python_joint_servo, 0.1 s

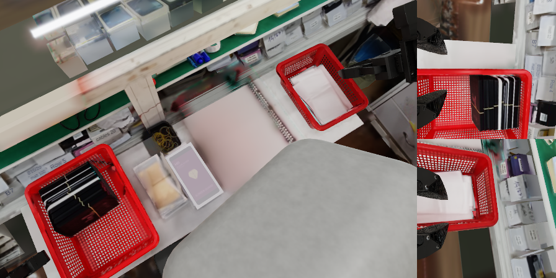R joints -27 -101 66 -103 -100 15 7, 362 -515 122, 50 16 -85, 1 -98 -18, 38. L joints -66 111 -86 -126 121 45 25, 265 413 172, 26 -14 -96, 9 -98 16, 58. Camera 149 38 889, 26 -13 -96, -45 -89 0
right.servo_j([-0.474, -1.771, 1.146, -1.795, -1.754, 0.262, 0.117])
right.gripper.move(0.038)
left.servo_j([-1.160, 1.935, -1.494, -2.205, 2.117, 0.786, 0.431])
left.gripper.move(0.058)

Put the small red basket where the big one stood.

right.servo_j([-0.468, -1.755, 1.150, -1.752, -1.733, 0.256, 0.140])
left.servo_j([-1.164, 1.941, -1.489, -2.207, 2.119, 0.790, 0.428])
left.gripper.move(0.059)
